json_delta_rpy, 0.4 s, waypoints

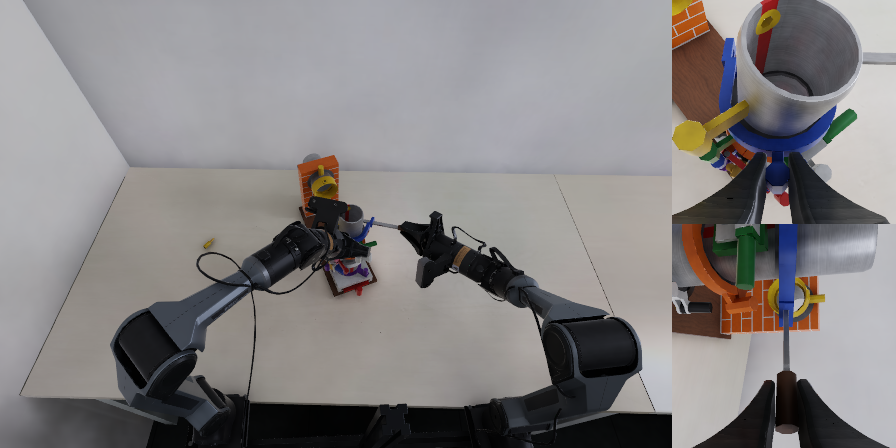R 370 -107 207, 65 72 -23, 25 8 97, 12. L 322 42 221, 52 -30 -80, -30 -94 15, 12. Camera -117 41 929, 57 2 -82, 3 -100 0

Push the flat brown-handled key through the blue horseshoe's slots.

{"right": {"position": {"x": 4.4, "y": 13.0, "z": -2.8}, "rotation": {"roll": 0.1, "pitch": -0.3, "yaw": 0.0}, "grip": 0.00}, "left": {"position": {"x": 0.0, "y": -0.2, "z": 0.0}, "grip": 0.00}}
